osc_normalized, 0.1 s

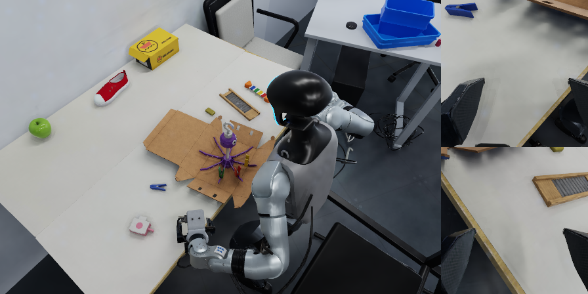R 162 -288 52, 66 56 -51, 75 -58 33, 80. L 159 271 33, 63 -52 -57, -68 -73 -9, 80. Camera -145 516 958, 37 -46 -81, -78 -63 0

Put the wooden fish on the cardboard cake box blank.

[0.041, -0.026, 0.000, 0.029, 0.008, -0.088, -0.45, 0.038, 0.019, 0.005, -0.026, -0.025, 0.087, -0.01]
